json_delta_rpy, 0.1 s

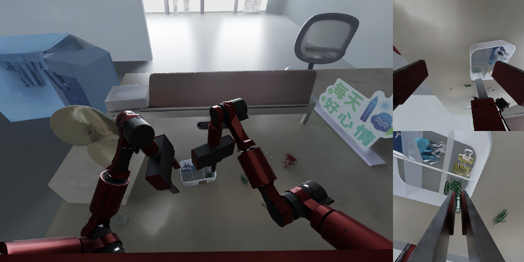R 527 -66 64, 0 0 -100, 46 -89 0, 7. L 448 72 127, 0 -34 -94, 100 1 0, 92. Base. Head 0 45. Camera 92 -5 717, 71 0 -71, -1 -100 -1

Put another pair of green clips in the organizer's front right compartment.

{"right": {"position": {"x": 0.1, "y": 1.3, "z": 0.6}, "rotation": {"roll": 0.0, "pitch": 0.0, "yaw": -0.4}, "grip": 0.02}, "left": {"grip": 0.99}}
